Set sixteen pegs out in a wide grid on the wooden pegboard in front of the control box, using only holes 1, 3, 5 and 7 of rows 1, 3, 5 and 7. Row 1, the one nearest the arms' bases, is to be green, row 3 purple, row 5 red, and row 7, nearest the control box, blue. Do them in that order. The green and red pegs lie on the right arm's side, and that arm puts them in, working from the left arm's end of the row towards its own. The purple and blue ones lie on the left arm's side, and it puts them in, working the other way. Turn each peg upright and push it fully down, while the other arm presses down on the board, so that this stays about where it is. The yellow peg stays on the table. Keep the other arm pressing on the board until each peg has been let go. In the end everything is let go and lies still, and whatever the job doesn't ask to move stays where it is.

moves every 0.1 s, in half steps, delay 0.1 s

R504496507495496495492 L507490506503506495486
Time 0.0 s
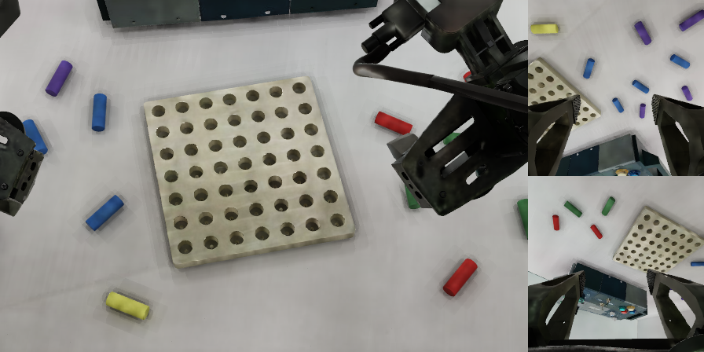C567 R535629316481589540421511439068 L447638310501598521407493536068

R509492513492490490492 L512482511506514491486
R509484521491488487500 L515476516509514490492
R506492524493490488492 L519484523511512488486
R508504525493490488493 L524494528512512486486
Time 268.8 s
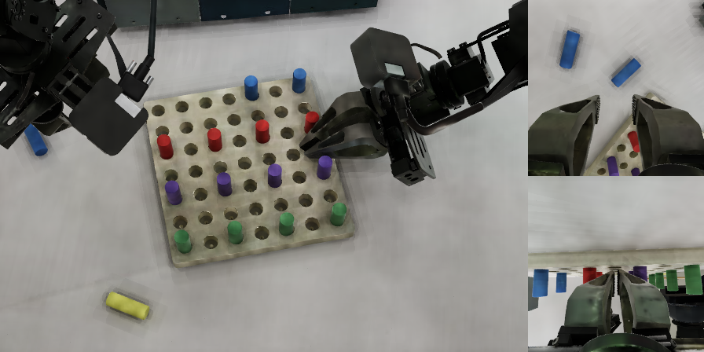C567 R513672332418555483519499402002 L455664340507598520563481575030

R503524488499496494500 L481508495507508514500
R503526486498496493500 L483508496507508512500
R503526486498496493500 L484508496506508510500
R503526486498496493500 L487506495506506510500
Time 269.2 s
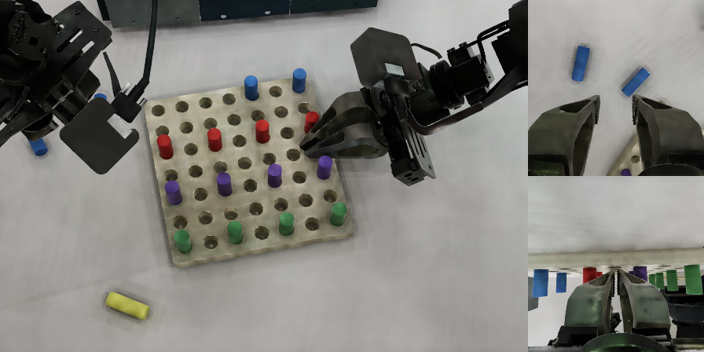C567 R513672332418555483519499402002 L452665339500597523569483571030

R503524488499496494500 L487506495504506509500
R503524488499496494500 L488506497504506507500
R503524488498496493500 L489508495504506507500
R503526486498496493500 L488506497504504507500
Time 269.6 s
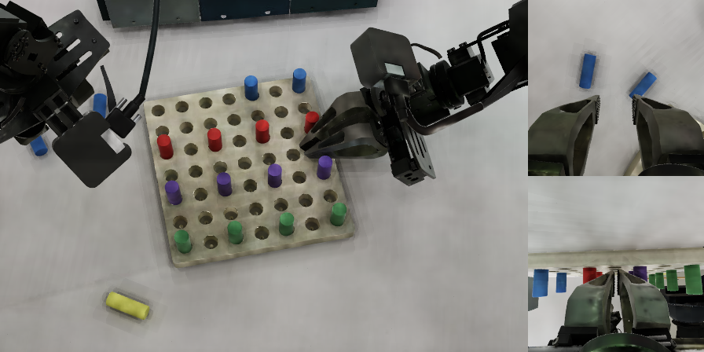C567 R513672332418555483519499402002 L449666339496597526573485567030

R503526486498496493500 L491506496504504507500
R503524486499496494500 L491508496504506507500
R503524486499496494500 L495508495503504505500
R503526486498496493500 L495506497503504505500
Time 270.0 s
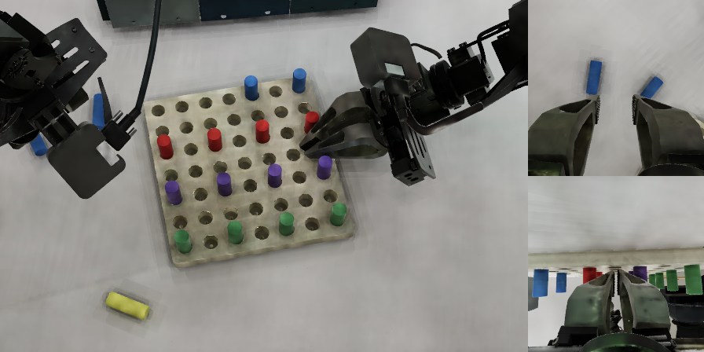C567 R513672332418555483519499402002 L447666338492596528575487565030

R503524488498496493500 L493508496503504505500
R503526486498496493500 L491510494503504505500
R503526486498496493500 L493510494503504505500
R503524486499496494500 L493510494503504505500
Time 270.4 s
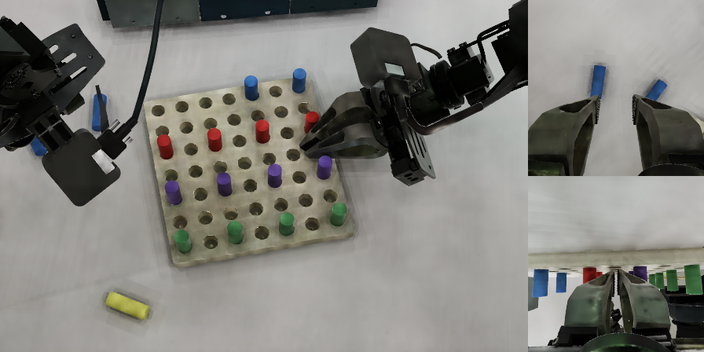C567 R513672332418555483519499402002 L446667338489595530577489563030

R503524486499496494500 L497508495
R503526486498496493500 L499508496
R503526488498496493500 L499508496
R503524488499496494500 L501508496
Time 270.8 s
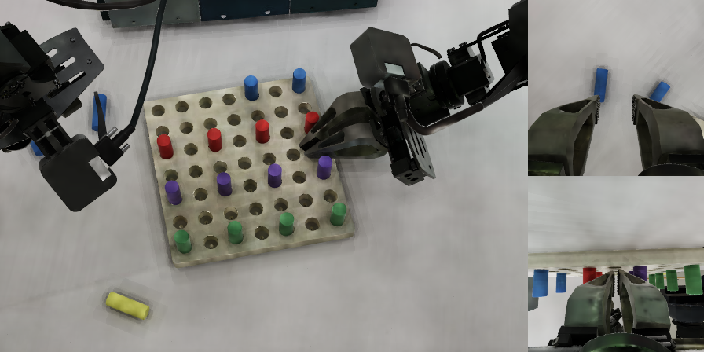C567 R513672332418555483519499402002 L445667338488594532578489561030

R503524486499496494500 L499508494
R503526486498496493500 L501508494
R503526488498496493500 L501506496
R503526486498496493500 L501506496
R503524486499496494500 L500504498
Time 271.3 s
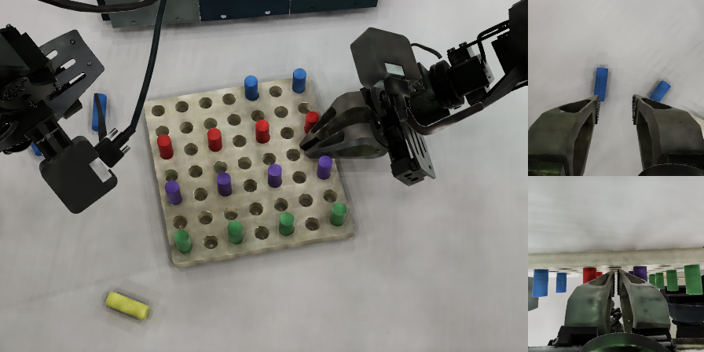C567 R513672332418555483519499402002 L445667338488594532578489561030

R503524488499496494500
R503526486498496493500
R503524488498496493500
R503526486498496493500
R503526486498496493500 L494504499503504505500
R503524486499496494500 L488508497504506509500
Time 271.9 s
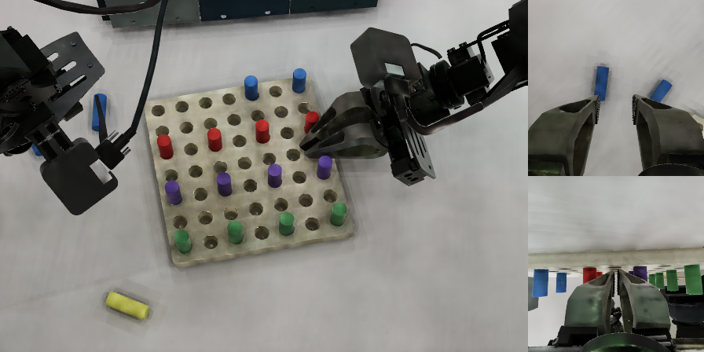C567 R513672332418555483519499402002 L445668338488594532578489561030

R503524486499496494500 L483514494506512516500
R503526486498496493500 L481520493508516518500
R503524488498496493500 L484520496507518520500
R503526486498496493500 L488520499508518518500
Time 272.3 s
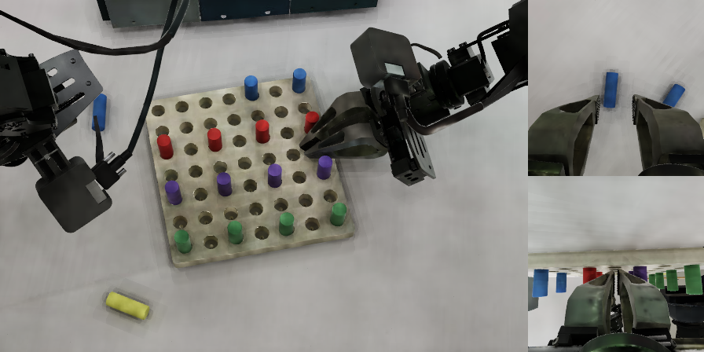C567 R513672332418555483519499402002 L442670337482591537581493558030

R503526486498496493500 L492520498506516516500
R503526486498496493500 L494522499503514513500
R503524486499496494500 L496522499500508508500
R503524486499496494500 L498522500501504504500
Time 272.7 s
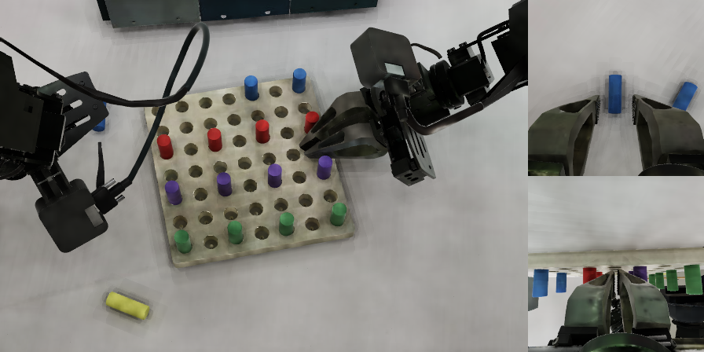C567 R513672332418555483519499402002 L441674337477588541586498552030

R503526486498496493500 L497520497
R503526488498496493500 L499518498
R503526486498496493500 L497512497500502502470
R503524486499496494500 L497506497500502502470
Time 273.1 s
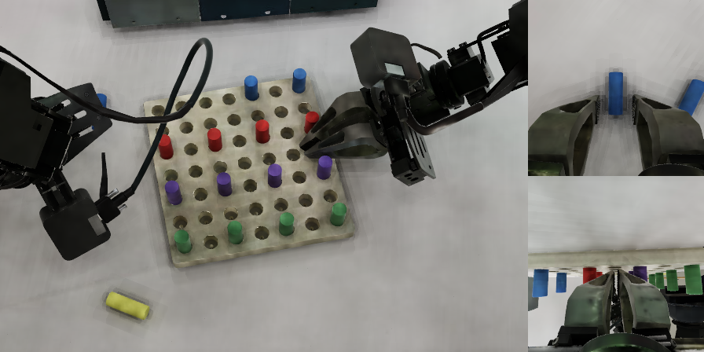C567 R513672332418555483519499402002 L441677337477588542586498551024

R503524486499496494500 L495504495498500501483
R503526486498496493500 L493504494498500501489
R503524488498496493500 L493504494498500501489
R503526486498496493500 L493506494498500501489
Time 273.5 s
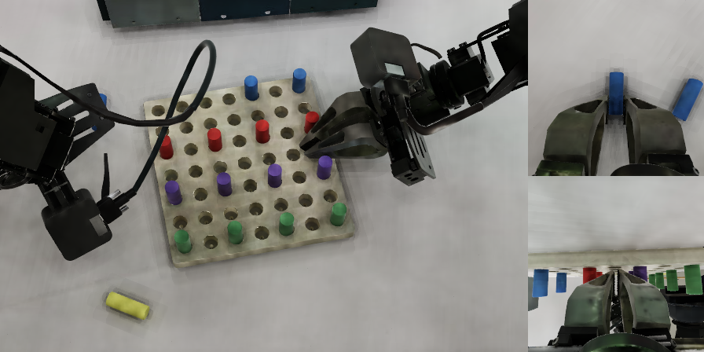C567 R513672332418555483519499402002 L442677337477587543586498550012

R503526486498496493500 L495490497495496497490
R503524486499496494500 L496474499494492492490
R503524486499496494500 L501468502492484484490
R503526486498496493500 L505460512494478476490
R503526488498496493500 L515462516493474471490
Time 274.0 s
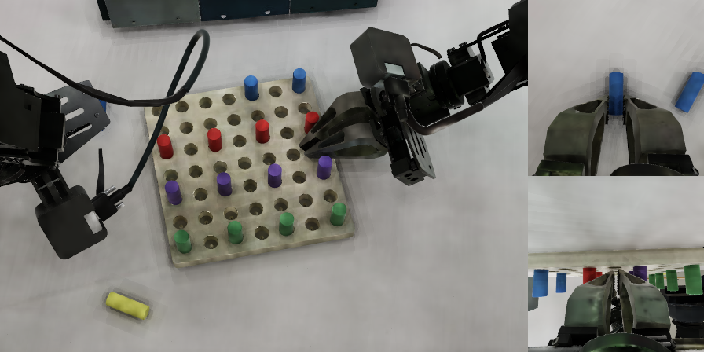C567 R513672332418555483519499402002 L442675335480591535585498552012

R503526486498496493500 L520464519493472469490
R503524486499496494500 L526466519494470468490
R503524486499496494500 L530466520492468465490
R503526486498496493500 L532468520490468467490
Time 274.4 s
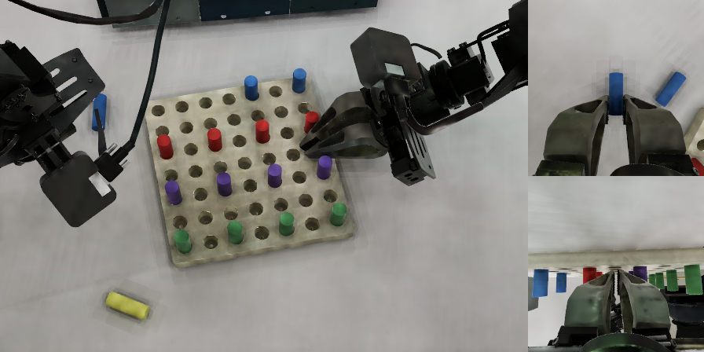C567 R513672332418555483519499402002 L446671335492596526577490563012

R503526488498496493500 L532470522490468467490
R503526486498496493500 L526474521494476474490
R503524486499496494500 L524474520494478476490
R503524486499496494500 L528474521494478474490
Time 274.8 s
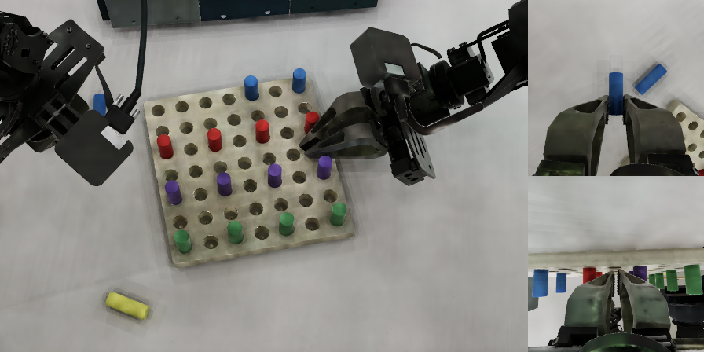C567 R513672332418555483519499402002 L452669336505598518564483575012

R503524488498496493500 L524478520493480478490
R503524488498496493500 L524480520494478476490
R503526486499496494500 L526482519492478473490
R503526486498496493500 L522484518493480478490
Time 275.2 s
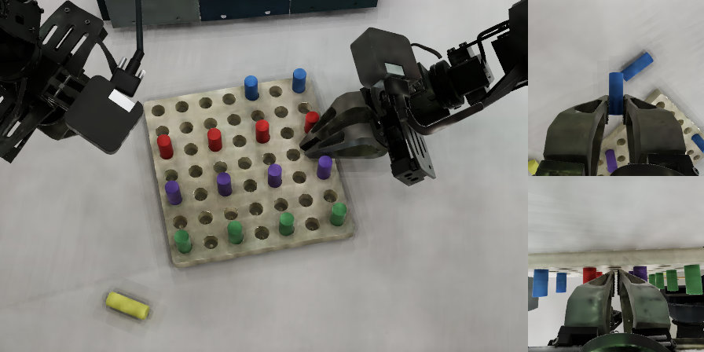C567 R513672332418555483519499402002 L457666337517598513552480583012

R503526486498496493500 L524484518491480477490
R503526486498496493500 L528484519490480475490
R503524488499496494500 L524484520493482478490
R503524486499496494500 L524484520494482476490
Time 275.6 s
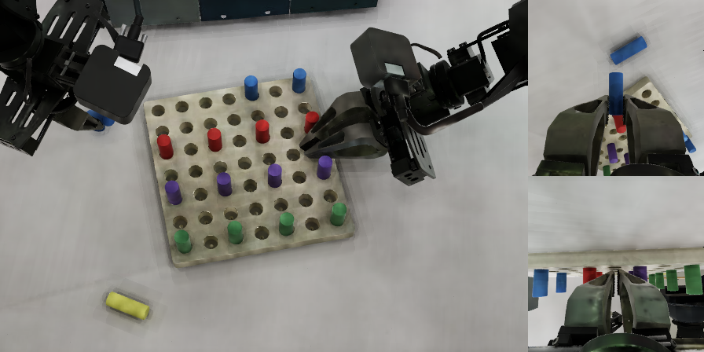C567 R513672332418555483519499402002 L462665338529595509540480590012

R503524488499496494500 L528484519492480473490
R503524488498496493500 L522486518491482477490
R503524488498496493500 L524484520492480475490
R503526486499496494500 L528484521492478473490
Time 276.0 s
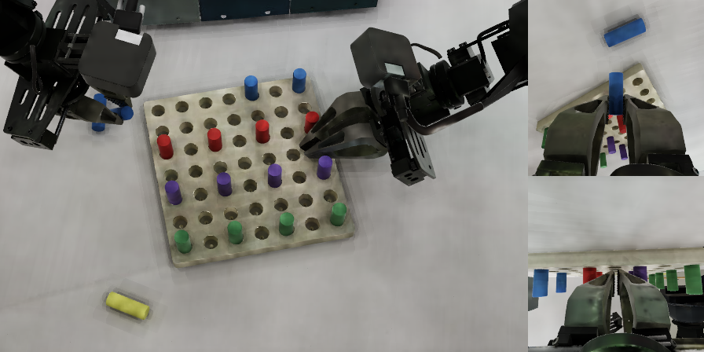C567 R513672332418555483519499402002 L467665338540591506527482594012

R503526486498496493500 L524486520493482478490
R503526486498496493500 L526486521494482476490
R503526486498496493500 L528484521492480473490
R503524486498496493500 L521484522494480476490
